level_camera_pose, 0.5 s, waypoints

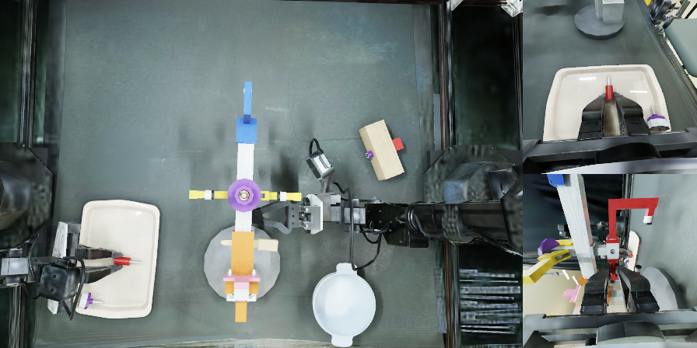R 10 577 -33, -100 -1 3, -1 100 -1, 9. L -248 685 -126, 75 65 -8, -11 0 -99, 14. Camera 699, 5 100 7, 100 -5 0
R502644242400499503499600499009 L438671219575565492489500401014

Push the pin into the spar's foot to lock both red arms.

R503644242400499503499600499000 L441663220578562497490508401000
